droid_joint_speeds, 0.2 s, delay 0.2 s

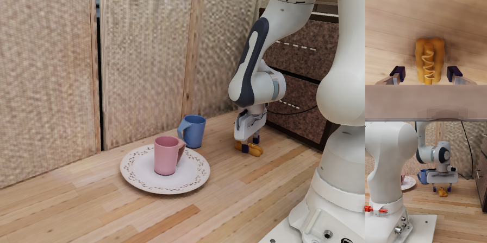R joints -14 23 -10 -147 -5 160 12, 360 -181 30, -20 -4 -98, 25 -97 -1, 79. Camera -153 626 505, 68 -62 -41, -64 -76 9

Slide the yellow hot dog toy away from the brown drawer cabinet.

[0.01, 0.00, -0.01, 0.00, -0.01, 0.02, 0.01, 0.70]
